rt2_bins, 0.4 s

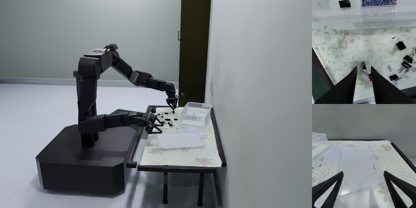R 438 -217 105, 93 1 -37, 2 -100 1, 99. L 489 287 51, 23 -6 -97, -28 -96 0, 34. Camera 598 -1754 828, -12 93 -34, 99 12 0

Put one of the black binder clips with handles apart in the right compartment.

0 128 128 128 128 128 128 2 128 126 123 126 126 112 167
